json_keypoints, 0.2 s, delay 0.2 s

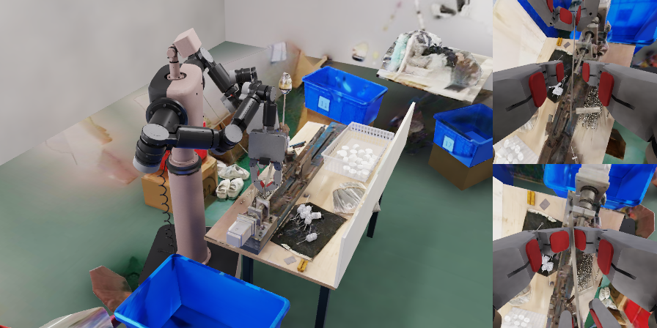R 383 -197 229, -3 -20 -98, -98 17 0, 0. L 395 -55 263, 21 -58 -79, -95 7 -31, 44. Camera 457 -1623 1346, -8 82 -56, 99 10 0
{"right": {"points": [387.1, -171.9, 346.4, 392.9, -198.3, 229.1, 373.3, -194.8, 229.0]}, "left": {"points": [369.2, 15.2, 357.7, 364.2, -52.3, 253.6, 425.0, -56.7, 273.3]}}

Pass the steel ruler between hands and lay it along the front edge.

{"right": {"points": [387.0, -171.8, 346.4, 392.9, -198.2, 229.0, 373.2, -194.7, 229.0]}, "left": {"points": [370.9, 12.1, 351.6, 366.6, -55.6, 247.8, 425.7, -59.9, 266.8]}}
